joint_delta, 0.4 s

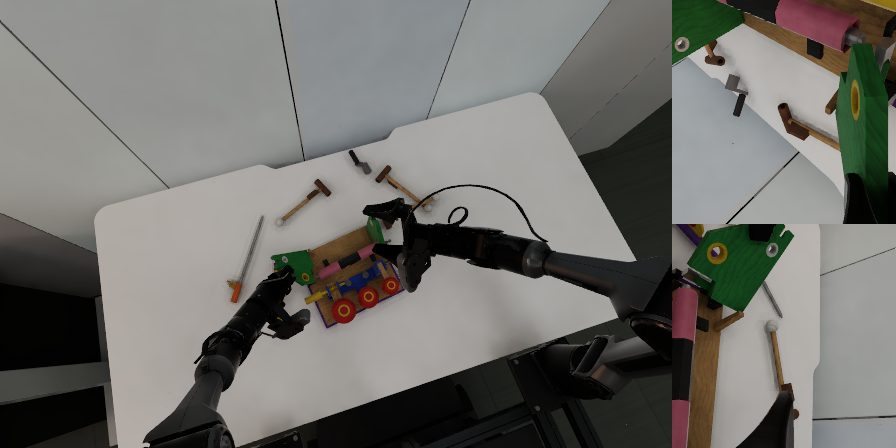R joints 23 107 -50 -43 -28 -39, 367 -23 227, 57 71 -41, 55 5 83, 97. L joints -9 111 -36 59 -36 92, 368 175 111, 55 -54 -63, -8 72 -69, 10. Camera 197 119 916, 29 -10 -95, -33 -94 0

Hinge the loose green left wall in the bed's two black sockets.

R500500500500500500501 L501505500501496504490
